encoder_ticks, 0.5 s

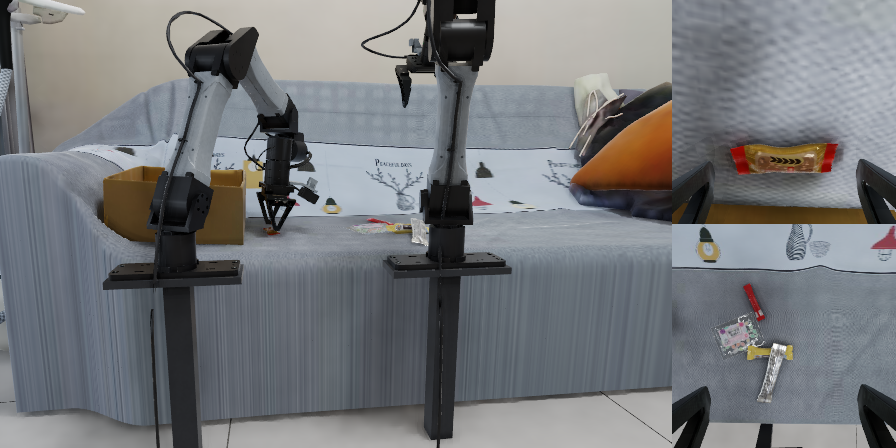R joints -12 77 99 -85 -5 -12, 272 -275 306, 46 -1 -89, 1 -100 2, 98. L joints -29 116 83 -61 -4 51, 320 69 30, -3 10 -99, -98 -18 1, 92. Camera -790 80 226, 97 -14 -18, -14 -99 0
1907,2919,3169,1086,1991,1907,98,1720,3369,2996,1353,1998,2626,92

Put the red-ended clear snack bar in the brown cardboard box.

1907,2919,3169,1086,1991,1907,98,1720,3385,2970,1390,1994,2635,92
